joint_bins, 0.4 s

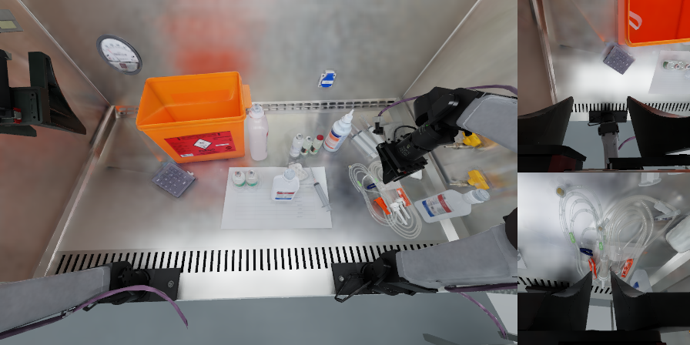R joints -17 98 70 -61 -1 -31, 260 -405 76, 2 1 -100, 25 -97 -1, 29. L joints 12 85 111 -88 6 9, 271 353 311, 47 -1 -88, 1 -100 2, 87. Camera 52 -4 559, 44 -2 -90, -3 -100 0

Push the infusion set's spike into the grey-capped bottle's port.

128 128 128 128 128 129 86 128 128 128 128 128 128 255
